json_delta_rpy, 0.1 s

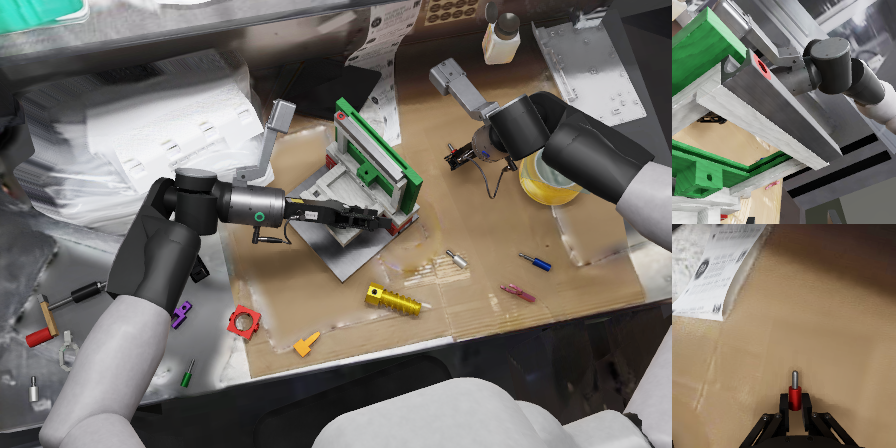R 477 -298 14, 25 5 -97, 18 -98 0, 11. L 383 -98 153, -36 -90 -23, -52 -1 85, 70. Camera 108 61 1099, 29 -10 -95, -34 -94 0

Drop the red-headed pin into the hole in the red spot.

{"right": {"position": {"x": -0.3, "y": -0.1, "z": -0.8}, "grip": 0.00}}
